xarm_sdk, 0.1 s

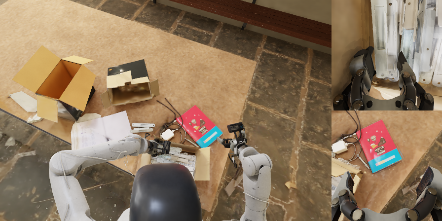R 458 -350 254, 78 20 -60, 24 -97 -1, 121. L 431 -4 91, 17 -62 -77, -94 14 -32, 41. Camera 70 -4 1225, 48 -1 -88, 0 -100 2
right.set_servo_cartesian([457.9, -350.4, 254.5, -178.7, -53.4, 13.1])
right.set_gripper_position(850)
left.set_servo_cartesian([431.3, -4.3, 90.9, -157.4, -33.6, -111.5])
left.set_gripper_position(289)

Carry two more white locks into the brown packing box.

left.set_servo_cartesian([428.3, -3.4, 86.2, -158.2, -33.4, -111.3])
left.set_gripper_position(3)
